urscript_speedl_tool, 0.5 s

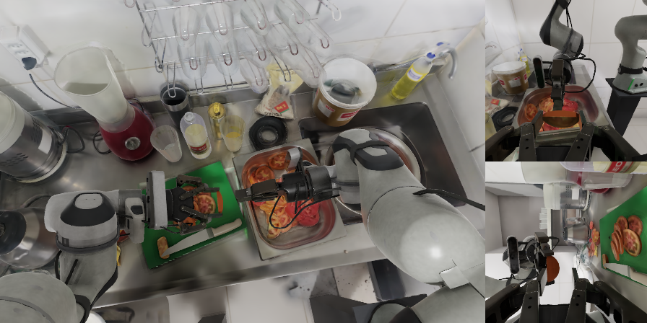R -5 747 184, -99 6 -16, 5 100 3, 42. L -63 725 162, 92 36 13, 14 -1 -99, 60. Camera 1207, 0 94 35, 100 0 0

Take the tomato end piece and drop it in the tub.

speedl(in_tool([-0.001, 0.001, 0.000, 0.00, 0.00, 0.00]), a=5) # right
rq_move(133) # right
speedl(in_tool([-0.002, -0.001, 0.001, 0.00, -0.01, 0.00]), a=5) # left
rq_move(81) # left
